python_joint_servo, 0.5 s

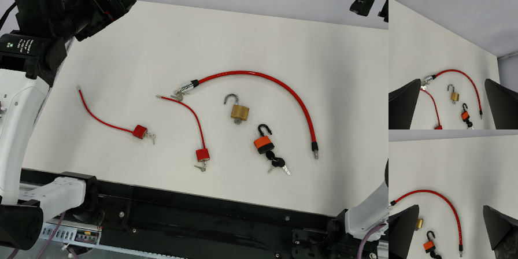R joints -5 96 110 -48 -16 5, 449 -293 353, 82 20 -53, 10 -97 -22, 90. L joints 0 60 74 -31 8 -38, 324 257 386, 95 -14 -27, 6 -79 61, 91. Camera -197 6 867, 48 7 -87, 16 -99 1
right.servo_j([-0.079, 1.675, 1.923, -0.837, -0.272, 0.084])
right.gripper.move(0.090)
left.servo_j([-0.005, 1.045, 1.292, -0.543, 0.146, -0.659])
left.gripper.move(0.091)

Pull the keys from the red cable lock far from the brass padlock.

left.servo_j([-0.148, 1.115, 1.309, -0.812, -0.091, -0.697])
left.gripper.move(0.080)
